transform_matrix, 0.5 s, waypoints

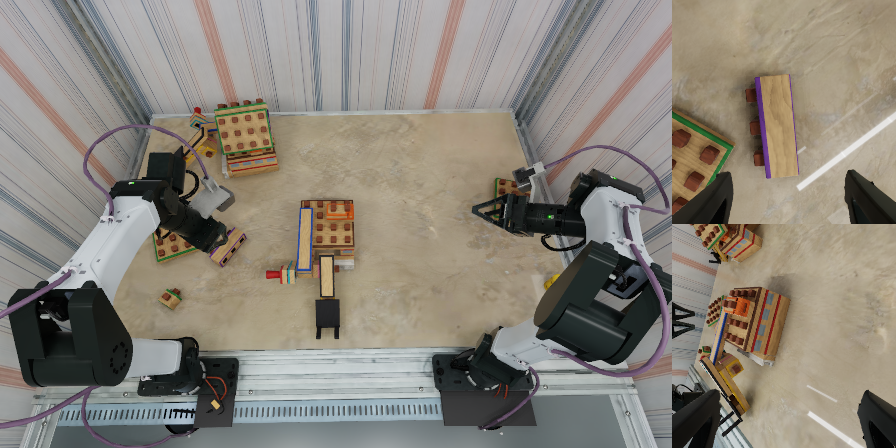R 279 -308 187, 41 77 -50, 24 -62 -75, 70. L 282 265 117, 24 -21 -95, -60 -80 3, 59. Camera -113 -6 845, 49 0 -87, -2 -100 -1
right matrix: 0.879 0.241 0.411 0.279 -0.189 -0.615 0.765 -0.308 0.437 -0.750 -0.496 0.187; gripper: 0.070
left matrix: 0.762 -0.601 0.239 0.282 -0.563 -0.799 -0.214 0.265 0.319 0.029 -0.947 0.117; gripper: 0.059

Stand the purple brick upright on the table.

right matrix: 0.877 0.246 0.413 0.279 -0.188 -0.615 0.766 -0.307 0.442 -0.749 -0.493 0.187
left matrix: 0.813 -0.538 0.223 0.280 -0.518 -0.843 -0.148 0.276 0.268 0.004 -0.964 0.098
